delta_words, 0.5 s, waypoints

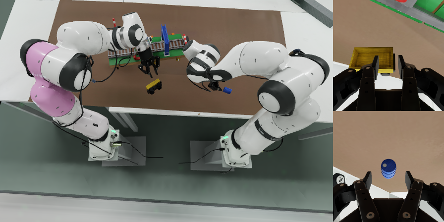R 336 991 472, 65 71 -28, 39 0 92, 61. L -65 984 537, 30 82 -49, 83 3 56, 35. Camera 1042, 1 95 30, 100 -1 0

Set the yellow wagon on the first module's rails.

R right 0 open 1 L right 5 away 2 tipaway 1 ccw 2 tipright 1 close 1
